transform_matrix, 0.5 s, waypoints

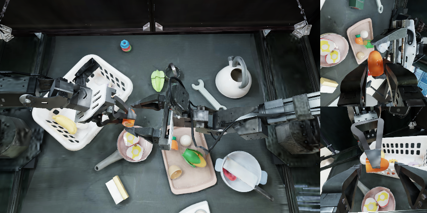R 22 48 198, 12 99 -11, 95 -15 -26, 60. L 20 57 200, -5 -76 -65, 10 -65 75, 22. Camera -111 -20 701, 30 -1 -95, -1 -100 0
right matrix: 0.275 0.953 0.124 0.022 0.075 -0.150 0.986 0.048 0.958 -0.262 -0.112 0.198; gripper: 0.060
left matrix: 0.994 0.101 -0.052 0.020 0.026 -0.653 -0.757 0.057 -0.111 0.751 -0.651 0.200; gripper: 0.022

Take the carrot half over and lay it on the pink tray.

right matrix: 0.281 0.951 0.126 0.022 0.069 -0.151 0.986 0.057 0.957 -0.269 -0.108 0.199; gripper: 0.062
left gripper: 0.000
